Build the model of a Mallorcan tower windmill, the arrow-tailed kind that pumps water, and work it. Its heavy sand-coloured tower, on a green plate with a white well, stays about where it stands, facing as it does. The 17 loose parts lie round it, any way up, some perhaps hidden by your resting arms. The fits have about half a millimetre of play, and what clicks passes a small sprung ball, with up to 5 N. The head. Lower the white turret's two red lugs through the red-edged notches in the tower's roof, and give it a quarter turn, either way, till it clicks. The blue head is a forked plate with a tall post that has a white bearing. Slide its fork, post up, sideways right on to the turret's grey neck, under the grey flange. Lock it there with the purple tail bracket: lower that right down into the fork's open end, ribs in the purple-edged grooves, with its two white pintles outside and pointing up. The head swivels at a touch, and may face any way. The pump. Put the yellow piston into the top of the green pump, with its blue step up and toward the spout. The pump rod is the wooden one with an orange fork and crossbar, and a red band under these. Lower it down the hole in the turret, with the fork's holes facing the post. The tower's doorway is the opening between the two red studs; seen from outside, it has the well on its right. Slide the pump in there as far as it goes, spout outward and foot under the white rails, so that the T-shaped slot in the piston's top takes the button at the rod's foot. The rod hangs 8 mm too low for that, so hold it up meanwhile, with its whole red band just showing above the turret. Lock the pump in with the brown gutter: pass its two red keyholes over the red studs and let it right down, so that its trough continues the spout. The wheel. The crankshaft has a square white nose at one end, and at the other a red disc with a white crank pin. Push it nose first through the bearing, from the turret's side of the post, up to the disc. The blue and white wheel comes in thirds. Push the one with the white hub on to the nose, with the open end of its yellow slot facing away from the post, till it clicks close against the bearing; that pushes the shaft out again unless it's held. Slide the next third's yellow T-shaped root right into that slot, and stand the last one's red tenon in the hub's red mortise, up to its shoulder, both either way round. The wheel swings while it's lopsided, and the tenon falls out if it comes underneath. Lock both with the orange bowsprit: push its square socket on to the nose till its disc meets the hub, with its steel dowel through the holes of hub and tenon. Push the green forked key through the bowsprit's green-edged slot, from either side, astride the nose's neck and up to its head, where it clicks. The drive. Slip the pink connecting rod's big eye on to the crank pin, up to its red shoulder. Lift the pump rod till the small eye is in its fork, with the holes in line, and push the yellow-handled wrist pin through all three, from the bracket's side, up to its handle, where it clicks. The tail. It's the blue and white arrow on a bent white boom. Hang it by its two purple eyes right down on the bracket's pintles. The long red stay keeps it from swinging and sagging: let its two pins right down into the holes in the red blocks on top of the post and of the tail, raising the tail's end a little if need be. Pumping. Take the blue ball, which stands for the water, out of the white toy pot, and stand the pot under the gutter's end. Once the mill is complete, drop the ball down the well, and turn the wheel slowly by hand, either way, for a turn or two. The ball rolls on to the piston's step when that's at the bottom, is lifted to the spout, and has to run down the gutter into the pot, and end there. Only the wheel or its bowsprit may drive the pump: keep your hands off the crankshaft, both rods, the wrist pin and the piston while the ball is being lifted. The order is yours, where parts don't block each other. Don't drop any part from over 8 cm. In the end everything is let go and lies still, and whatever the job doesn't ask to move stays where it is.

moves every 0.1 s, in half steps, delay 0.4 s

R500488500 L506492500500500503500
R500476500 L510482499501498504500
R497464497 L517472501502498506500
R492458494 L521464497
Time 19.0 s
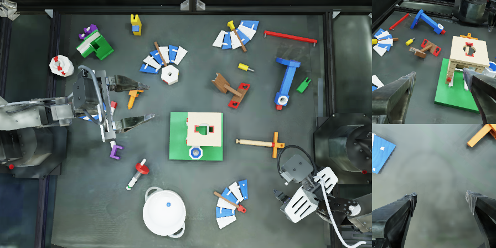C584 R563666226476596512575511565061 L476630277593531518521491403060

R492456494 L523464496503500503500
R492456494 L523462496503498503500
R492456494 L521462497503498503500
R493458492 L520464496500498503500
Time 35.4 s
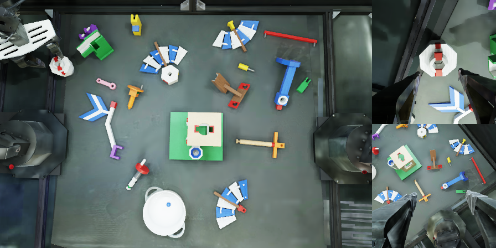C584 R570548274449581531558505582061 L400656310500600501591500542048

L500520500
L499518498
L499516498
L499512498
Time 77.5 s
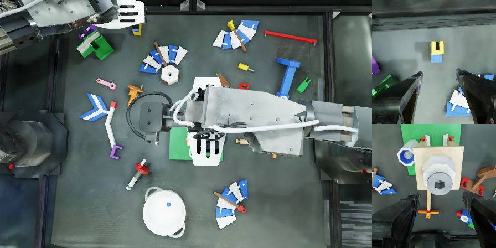C584 R507625262499600499502501600052 L454651337506590543600494497042

L501498504507504502500
L503498503
L503498503
L503496500
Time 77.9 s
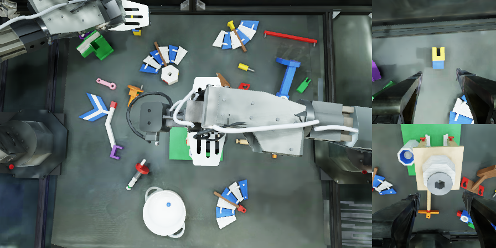C584 R507625262499600499502501600052 L454653339502588548600499497042

L503496500
hold
L501496502
L501496502
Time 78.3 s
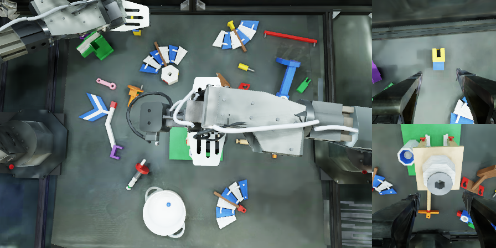C584 R507625262499600499502501600052 L454653340502587550600500496042

hold
hold
hold
hold
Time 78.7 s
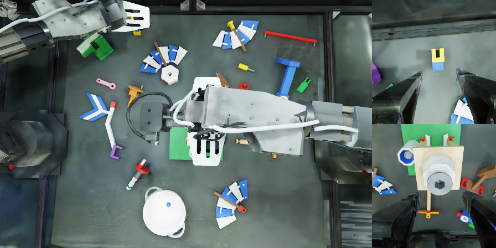C584 R507625262499600499502501600052 L455653340502586551600500495042

L499514511
L503528519
L501538523
L496530520
L496522520
L497522518
L499522520
L499520520
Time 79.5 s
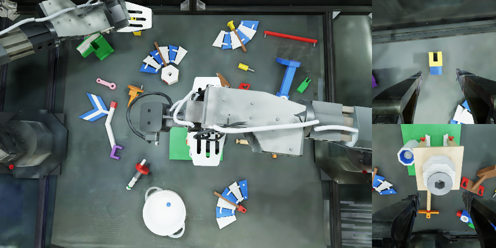C584 R507625262499600499502501600052 L455657342503586551600500494043

L500516518
L499514517
L500512516
L502512517
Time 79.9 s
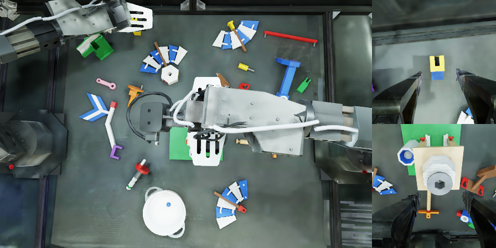C584 R507625262499600499502501600052 L455660343503586550600500494043

L500510516
L498506513
L499502511
L501500510
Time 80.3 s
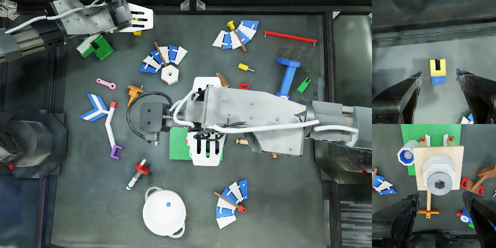C584 R507625262499600499502501600052 L455662344503586550600500494043

L499502508499498498460
L498502510500498497460
L498500507500498500472
L500500503500500500481
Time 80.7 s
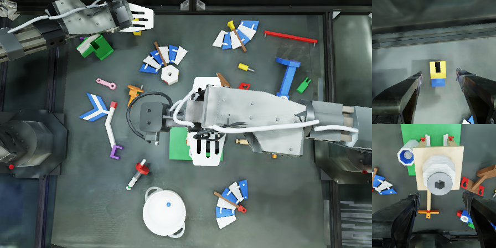C584 R507625262499600499502501600052 L455663345503586551600500494043

L501500502500500500481
L501500502500500500481
hold
hold
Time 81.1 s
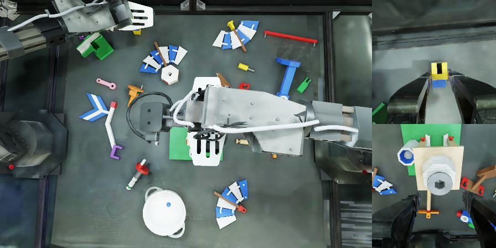C584 R507625262499600499502501600052 L455663346503586551600500495020

hold
hold
hold
R499498511500500503500 L500494500
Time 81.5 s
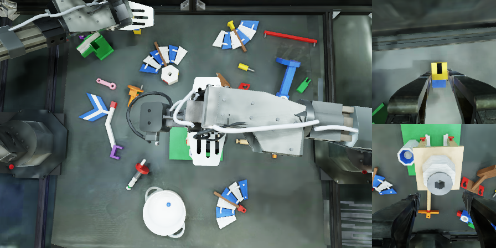C584 R507625262499600499502501600052 L455663346503586551600500495020

R500500524498498507500 L502490499
R499496533498498510500 L500486500
R500496540499500511500 L502482499
R499498535499500511500 L503478500
R499498533499500511500 L501476502
R499498533499498511500 L504468502
R499498533498498513500 L503464503
R500496534499500511500 L504464502
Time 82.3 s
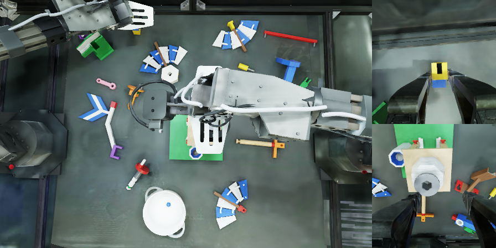C584 R507625268494600498502502600052 L455662346502587550600501496020

R500496537499500511500 L503462503
R500498534499498511500 L501462502
R499498533499498511500 L504460502
R499498530499500511500 L501462502
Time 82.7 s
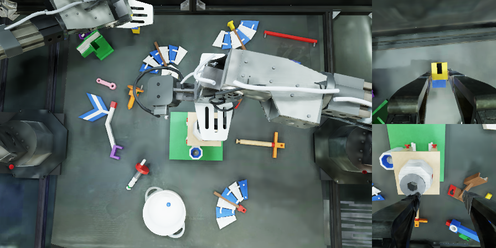C584 R507625274487599497501503600052 L455659346501587549600501496020

R499498530499500511500 L497468500503504497490
R499496533499500511500 L497474497503508497490
R499498533499498511500 L493478495502508496490
R500498534499498511500 L488484492502508499490
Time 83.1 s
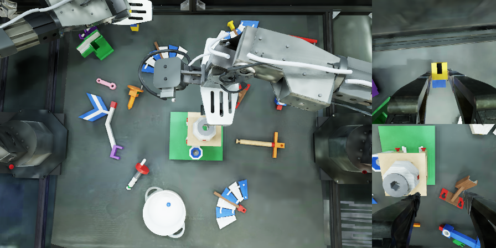C584 R507625280481598497500503600052 L455656346501587549600501496020

R500498537499500511500 L484486490502510499490
R500498534499500511500 L485486489502510499490
R499496533499500511500 L487486488500510500490
R498496528499500511500 L489488491499508498490
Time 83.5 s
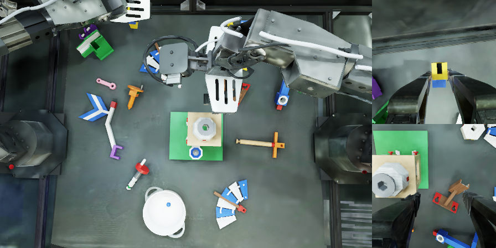C584 R507625285475597497499503600052 L455653345504586550600500491020

R498498528499500511500 L489490491499508498490
R498498531499500511500 L486490491502508499490
R496498532499500511500 L485490489502510499490
R499498535501500513500 L485488489502510499490
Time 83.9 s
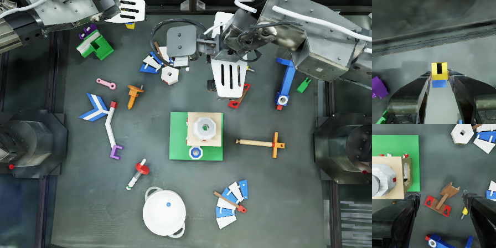C584 R508624291469595497499503600052 L453651344507586550599500485020

R498498534501500513500 L485488489500510500490
R498496534501500513500 L485490489500510500490
R495498534501500513500 L488490489499510498490
R497498530499500511500 L488492489499508498490
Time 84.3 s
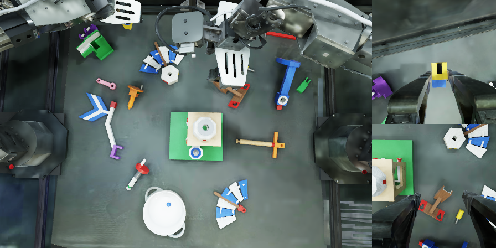C584 R508624297463593496498503600052 L451650343510586550598500480020

R494500527499500511500 L488492489500508497490
R491502529498500513500 L487492488502508499490
R488504532499500514500 L485490486502510499490
R486508533499500514500 L487490488500510500490
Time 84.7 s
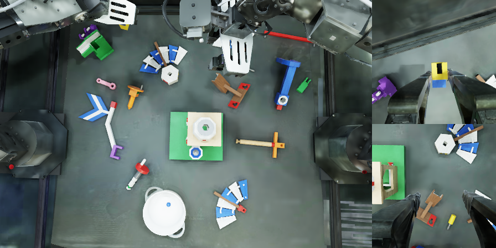C584 R508624302457590497497502600052 L450648342513586549597500474020

R486512536498500513500 L485490489499512498490
R485514534498500513500 L484490488499512498490
R487516530498500510500 L487492488499508498490
R481520527498500510500 L487492488500508497490
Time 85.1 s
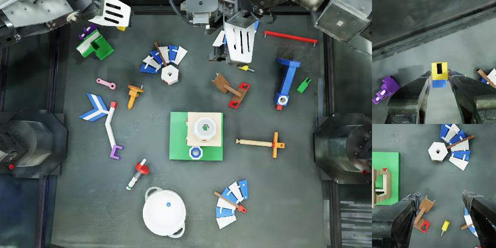C584 R506622307450586497496501600052 L448647341516586548595500468020

R474524522496500511500 L485494486500512500490
R469526522496500511500 L485492486500512500490
R470524523496500511500 L483490486499512498490
R471524525498500513500 L483492486499512498490
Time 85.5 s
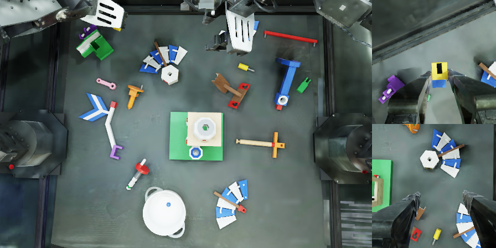C584 R505622312444583497496500600052 L446645340519586547593500463020

R469520525498500513500 L483492486499512498490
R472518522498502513500 L487492488500510497490
R469518519498502513500 L487494485499510498490
R466518519498502513500 L487494485499510498490
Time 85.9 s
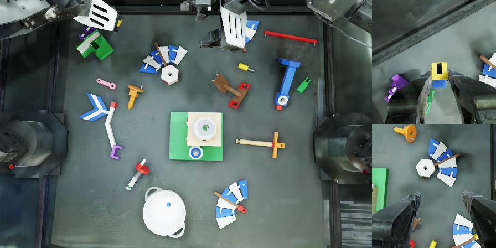C584 R501625315439579496494500600052 L444644338522586545589501455020

R466522516496502511500 L484496485499510498490
R463520516498500510500 L485494486499510498490
R463516516499500511500 L484494485500512500490
R466514516499500511500 L487496485499510498490
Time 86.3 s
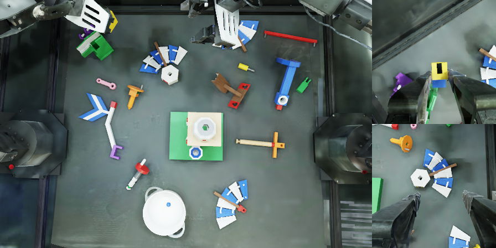C584 R496627318432573496494500600052 L442642337526586544585501448020

R466516513498500510500 L483494483499512498490
R464516513496502511500 L480492483499516498490
R461516513499502511500 L477492480497518500490
R461516510499500511500 L479490479497516500490
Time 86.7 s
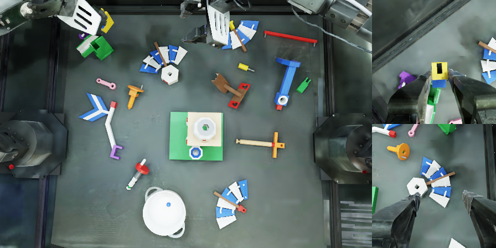C584 R492630320429570496494499600052 L440640335529586543582501443020

R471512507499500508500 L486496483496510498490
R471514504498500507500 L484496482496512498490
R469510503498500510500 L482492479499518498490
R466512503498498510500 L476490478499520498490
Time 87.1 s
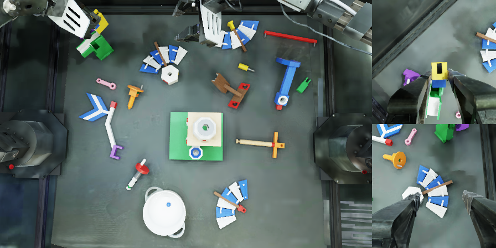C584 R487632322424565496494499600052 L436637333533586539574502433020

R464514502498498510500 L479490479497518497490
R464514505499500508500 L486508483496510498490
R461514504498500510500 L494524490
R460516503498500510500 L499534493
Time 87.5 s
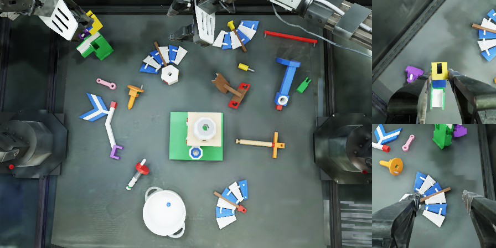C584 R483634323422562496494499600052 L433635331537586536567503425020

R470514502498500507500 L500528494
R470512502498500507500 L500520494
R466512503499498508500 L502514496
R463514506499498511500 L500514494
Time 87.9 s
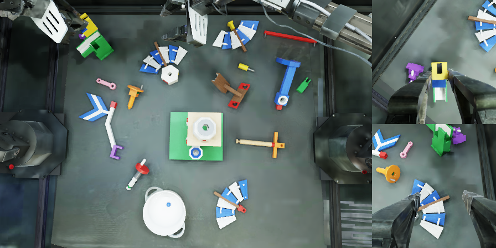C584 R479636324419559496494499600052 L431635329539586534563502422020

R472512501499500508500 L500512494
R470510502498500507500 L500512494
R466514503499500508500 L502508496
R462516502498498510500 L500506497
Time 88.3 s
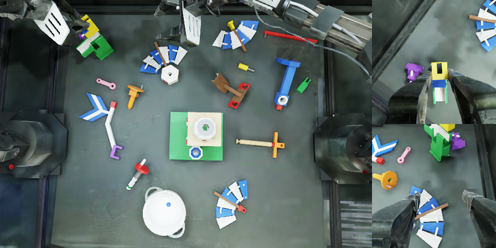C584 R474638326416555496493498600052 L431637329539586534563502422020

R472510501498500507500
R473510502498500507500
R471510504499500508500
R470514502499500508500
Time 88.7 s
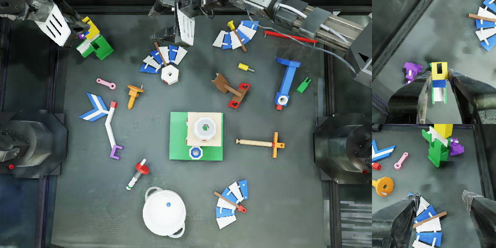C584 R471640327414552496494498600052 L431638329539586533563501423020

R470512499499500508500
R470510499499500508500
R473508500498500507500
R474508501498500507500
